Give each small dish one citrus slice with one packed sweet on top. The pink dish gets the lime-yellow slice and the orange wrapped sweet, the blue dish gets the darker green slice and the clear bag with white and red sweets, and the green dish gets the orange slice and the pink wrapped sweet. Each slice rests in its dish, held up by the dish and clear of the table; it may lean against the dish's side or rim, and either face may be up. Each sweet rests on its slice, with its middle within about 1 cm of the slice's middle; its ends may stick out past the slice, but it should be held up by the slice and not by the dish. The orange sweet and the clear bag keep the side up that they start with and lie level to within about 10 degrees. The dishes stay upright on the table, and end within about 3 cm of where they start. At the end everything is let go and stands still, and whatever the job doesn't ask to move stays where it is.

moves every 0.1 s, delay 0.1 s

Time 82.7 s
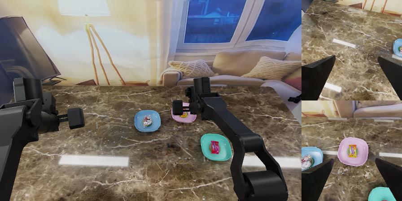C547 R543648376497576564600500506086 L419621333486581556597500524086

hold
hold
hold
hold
hold
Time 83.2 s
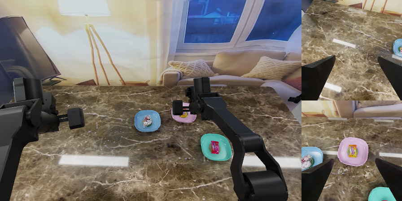C547 R543648376497576564600500506086 L419621333486581556597500524086

hold
hold
hold
hold
hold
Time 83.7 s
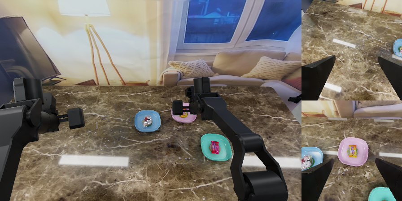C547 R543648376497576564600500506086 L419621333486581556597500524086

done
